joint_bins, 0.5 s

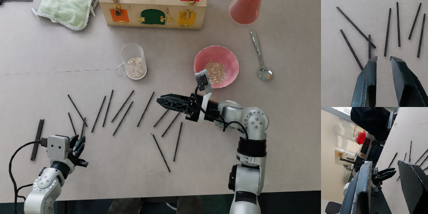R joints -58 -23 -7 25 101 81 -4, 333 9 204, 22 97 -8, 35 -15 -92, 28. L joints 10 38 31 -36 -53 65 -7, 250 241 56, 78 -20 -59, -14 -98 15, 16. Camera 158 2 860, 23 2 -97, 4 -100 -1

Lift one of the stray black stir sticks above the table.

128 126 128 129 125 129 133 86 123 128 114 134 139 128 136 53
